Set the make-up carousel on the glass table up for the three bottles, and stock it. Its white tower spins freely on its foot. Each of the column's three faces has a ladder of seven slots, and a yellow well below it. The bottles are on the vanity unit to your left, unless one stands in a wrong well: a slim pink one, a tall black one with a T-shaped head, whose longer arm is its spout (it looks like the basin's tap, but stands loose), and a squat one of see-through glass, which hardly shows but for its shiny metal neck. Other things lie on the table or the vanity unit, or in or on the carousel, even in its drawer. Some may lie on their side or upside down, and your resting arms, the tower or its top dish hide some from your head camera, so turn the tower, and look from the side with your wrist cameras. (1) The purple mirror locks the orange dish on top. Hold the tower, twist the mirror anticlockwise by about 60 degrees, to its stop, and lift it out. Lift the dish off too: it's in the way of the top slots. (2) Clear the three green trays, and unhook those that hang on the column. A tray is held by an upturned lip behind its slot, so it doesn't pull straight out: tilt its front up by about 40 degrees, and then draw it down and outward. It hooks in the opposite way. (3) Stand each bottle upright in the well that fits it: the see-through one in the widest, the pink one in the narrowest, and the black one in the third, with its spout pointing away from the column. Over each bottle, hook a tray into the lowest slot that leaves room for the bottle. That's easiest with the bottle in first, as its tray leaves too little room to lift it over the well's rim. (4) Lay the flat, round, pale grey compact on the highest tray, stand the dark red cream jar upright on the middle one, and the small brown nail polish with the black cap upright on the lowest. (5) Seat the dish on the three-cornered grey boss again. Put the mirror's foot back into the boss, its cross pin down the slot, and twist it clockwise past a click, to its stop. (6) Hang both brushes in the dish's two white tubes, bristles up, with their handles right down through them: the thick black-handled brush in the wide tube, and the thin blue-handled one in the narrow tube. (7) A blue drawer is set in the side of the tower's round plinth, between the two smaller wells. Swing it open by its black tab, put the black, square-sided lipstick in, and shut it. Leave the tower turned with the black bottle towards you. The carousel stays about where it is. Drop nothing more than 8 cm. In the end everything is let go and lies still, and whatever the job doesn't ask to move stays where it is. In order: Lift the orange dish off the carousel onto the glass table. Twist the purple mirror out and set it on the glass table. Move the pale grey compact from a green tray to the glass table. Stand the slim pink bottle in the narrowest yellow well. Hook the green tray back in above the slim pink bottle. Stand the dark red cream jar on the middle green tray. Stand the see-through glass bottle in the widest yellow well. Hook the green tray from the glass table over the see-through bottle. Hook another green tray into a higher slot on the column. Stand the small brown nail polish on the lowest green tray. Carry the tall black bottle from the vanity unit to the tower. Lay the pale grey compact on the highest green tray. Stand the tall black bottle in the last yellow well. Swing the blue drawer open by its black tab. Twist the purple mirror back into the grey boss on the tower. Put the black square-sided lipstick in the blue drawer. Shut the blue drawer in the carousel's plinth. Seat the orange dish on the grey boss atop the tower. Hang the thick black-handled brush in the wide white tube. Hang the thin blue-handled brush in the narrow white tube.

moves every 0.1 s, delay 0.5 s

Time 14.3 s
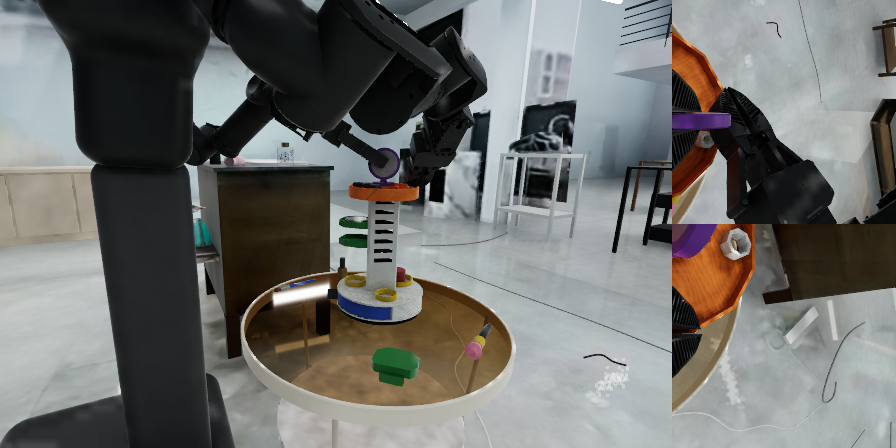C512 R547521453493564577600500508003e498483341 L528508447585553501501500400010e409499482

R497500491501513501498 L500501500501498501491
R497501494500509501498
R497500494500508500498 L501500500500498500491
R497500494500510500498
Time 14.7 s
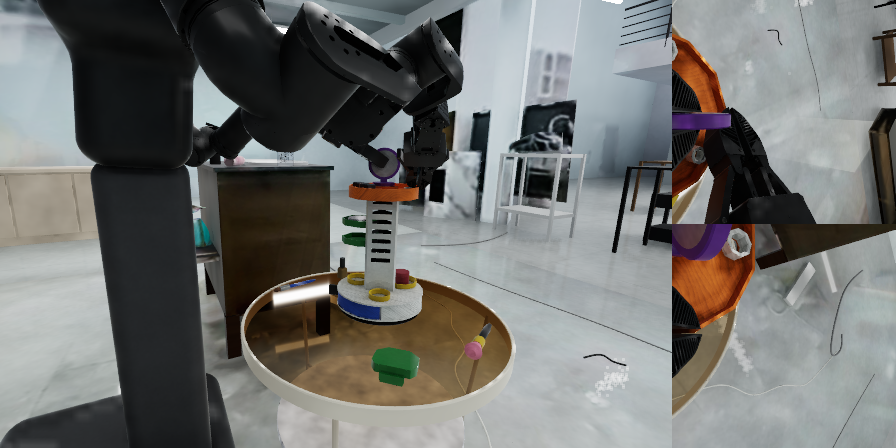C512 R547521448512564576599500485003e490489338 L528508447585553504505500400010e409500481

R497500496500507501498 Le502498506
R497500497500505501498 Le502497508
R497500497500506500498 L500501501500499500491
R498500497500505500498
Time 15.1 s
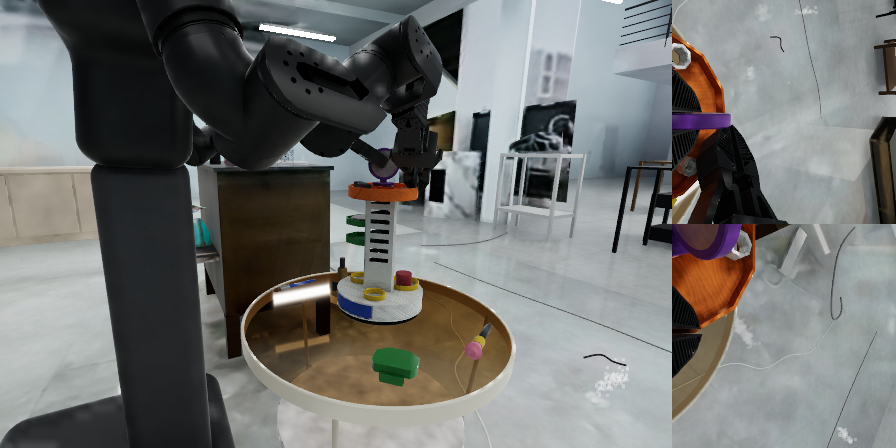C512 R547521445525564573595500468003e483494340 L528508447585553506508500400010e410499481

R498500498
hold
Le502498504
Le502498504
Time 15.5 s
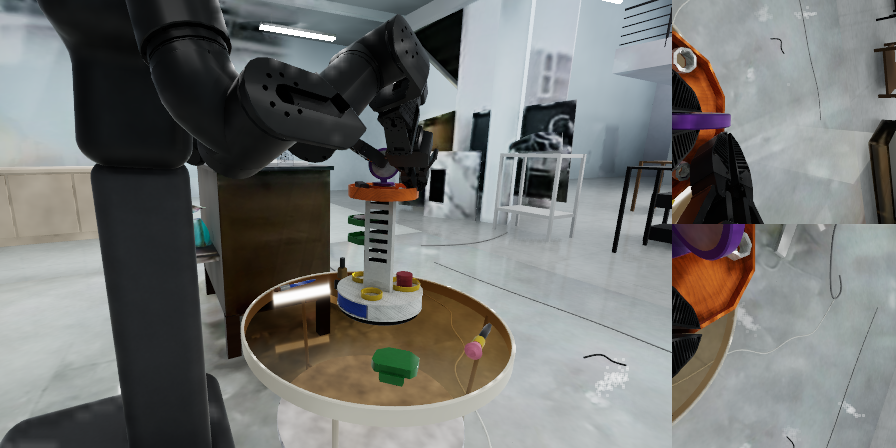C512 R546521443532564570591500458003e478497342 L528508447585553507509500400010e410499482

hold
hold
hold
hold
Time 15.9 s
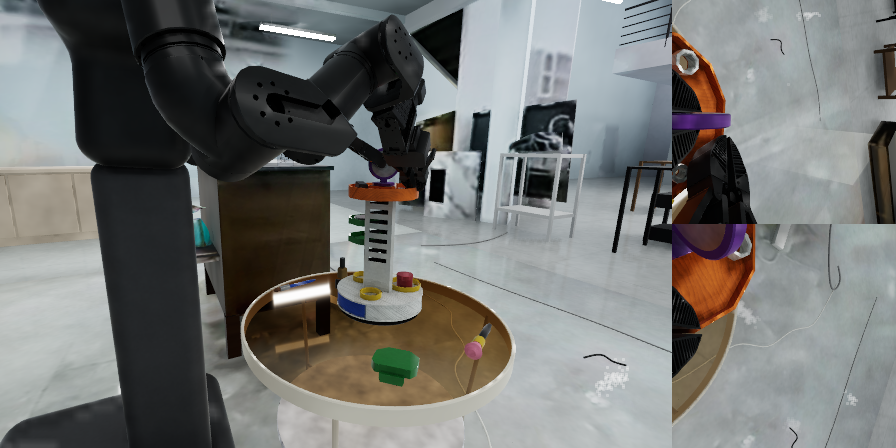C512 R546521442534564569590500456003e476498343 L528508447585553508510499400010e410499482

hold
L500499500
L500498500
L500495500
L500492500
L501493500
L501492500e506496506
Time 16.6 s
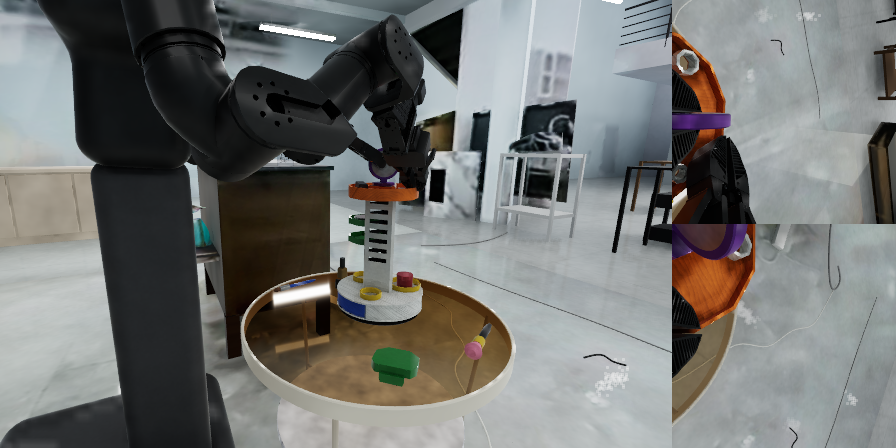C512 R546521442534564569590500456003e476498343 L528508447585553508510499400010e410499483

L501491500e507496507
L501493501
L500495500
L500495500
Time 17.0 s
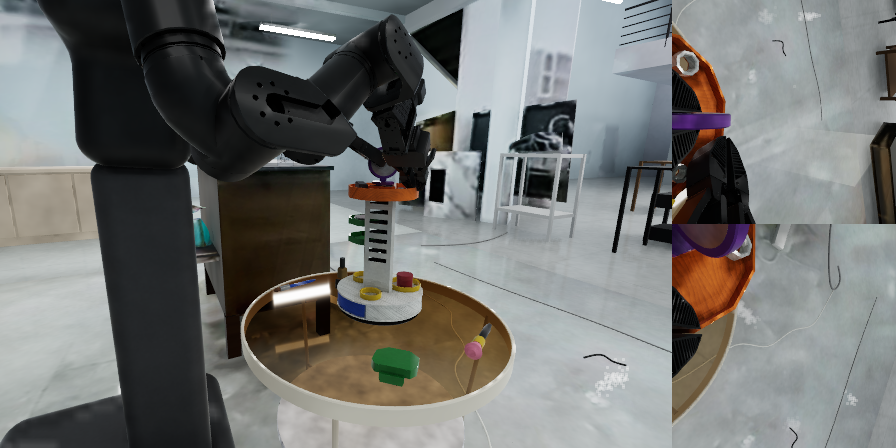C512 R546521442534564569590500456003e476498343 L528507447584553508510500400010e411498483

L501495500
L501497500
L500497500
L500497500
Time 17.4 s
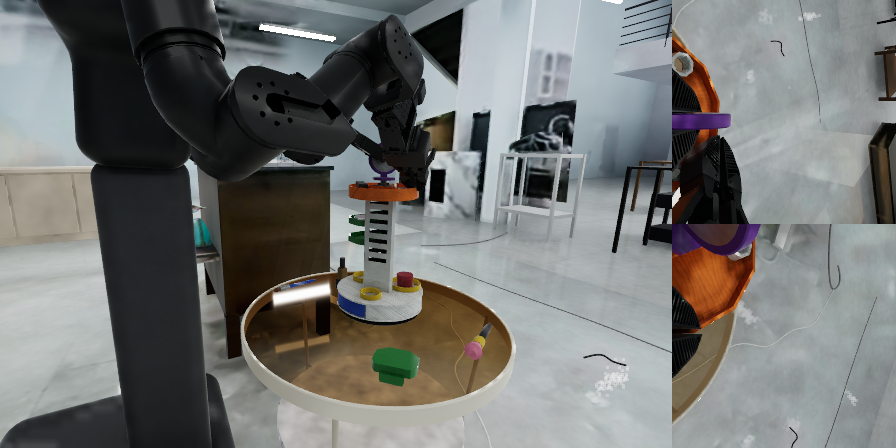C512 R546521442534564569590500456003e476498343 L528505448584553508510499400010e413497485

L500498500
hold
L501498500
L501498500
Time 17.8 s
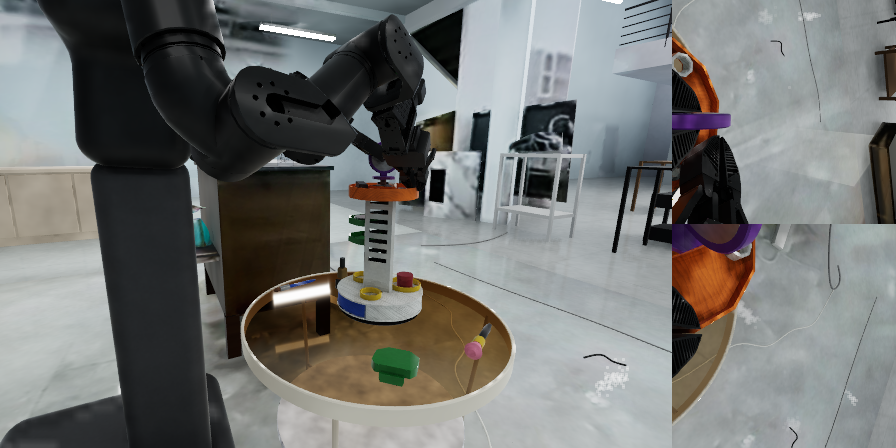C512 R546521442534564569590500456003e476498343 L528505448584553508510500400010e413497485

L500498500
L500498500
L500498500
L501498500
L501498500
L500498500
L500498500
L501498500
L501498500
L500498500
L500498500
hold
L501498500
L501498500
L500498500
L500498500
hold
L501493500
L501488500
L499479502
L497472502500501499491
R499501501 L487481510500506499491e494491523
L477493518500510499491e474487539
R499501501500499501498 L475500523501508499491
R499501503500496501498e509495493 L474500519500509499491
R500500504500495500498e513493490 L471502519500510500491
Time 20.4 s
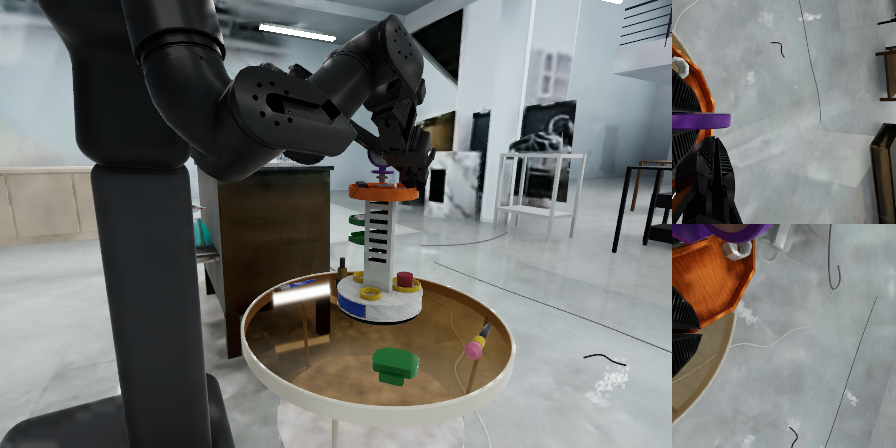C512 R546521442534564569590500456003e476498343 L527500448584554508510500400010e414497486

R500500504500495500498 L472502522501509500491
R500500505500493500498 L472502520501509500491
R500500506500491500498 L471503521501510500491
R500501506500491500498 L472503520500509500491
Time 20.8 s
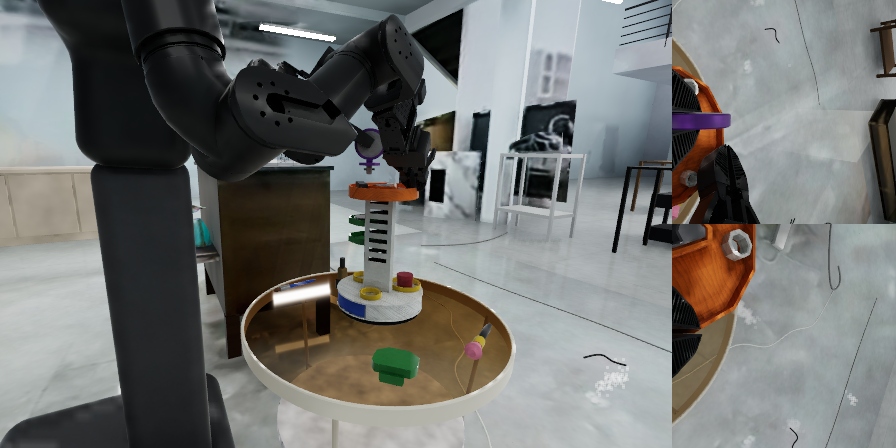C512 R546521442533564569590500456003e476497342 L519497454585553497497500400010e406492497

R500501507500490500498 L471504520500509500491
R500501509500488500498 L470505520500510500491
R500501508499489500498 L471506519501509501491
R500501508499488501498 L470507519501509501491
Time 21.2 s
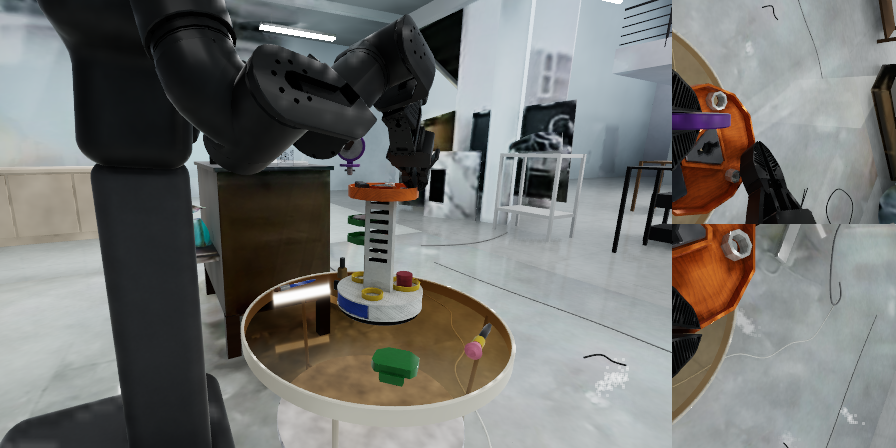C512 R547521443528564572593500464003e481494339 L508498462583553485483500402010e389481510

R499501508500488501498 L472507518500509501491
R500501507500490500498 L474509515500509502491
R500501505500493500498 L479507512500507501491
R499501508499488500498 L489503509
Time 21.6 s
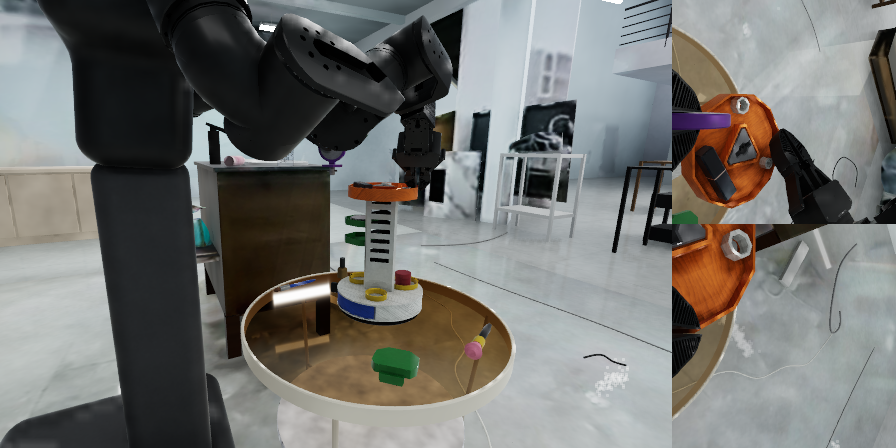C512 R547521446517563575598500478003e488490337 L497499470581552474469500405010e371463519

R498500511499483500498 L497500502
R498501512499483500498
R498501510500485500498
R498501507500489500498
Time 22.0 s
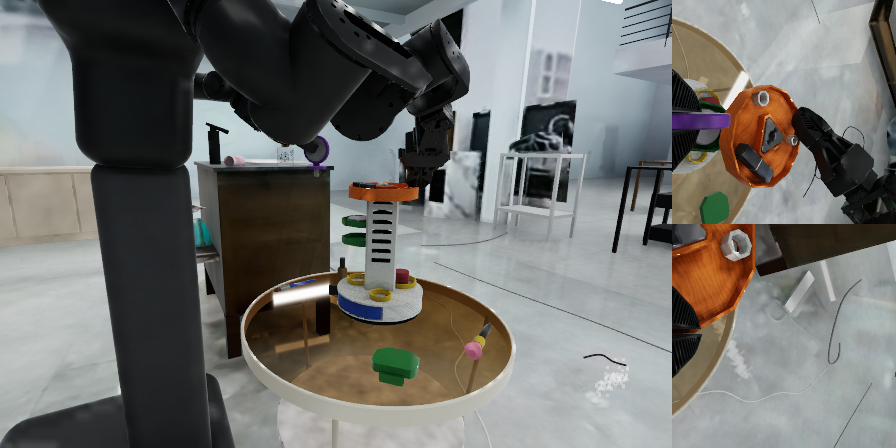C512 R547521449505563577600501493003e494486337 L487501476577553463457500410010e361448520

R498501506500491500498
R498501507500490500498
R498501505499493500498
R498501504499494500498
